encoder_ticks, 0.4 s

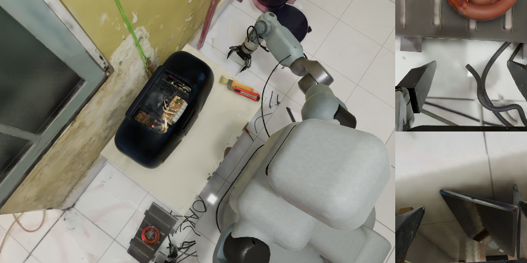R joints -51 51 37 52 153 -22 81, 403 -467 117, 15 46 -88, -98 21 -6, 101. L joints 124 -17 -18 -91 -77 -7 -4, 123 509 63, 39 -1 -92, 7 -100 4, 76. Camera 196 141 1442, 11 -15 -98, -80 -59 0
1468,2625,2470,2641,3790,1794,2966,101,3463,1855,1843,1012,1172,1968,2006,76

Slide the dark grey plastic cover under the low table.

1468,2625,2470,2641,3790,1794,2966,101,3296,1776,1930,1087,1273,2056,2019,75
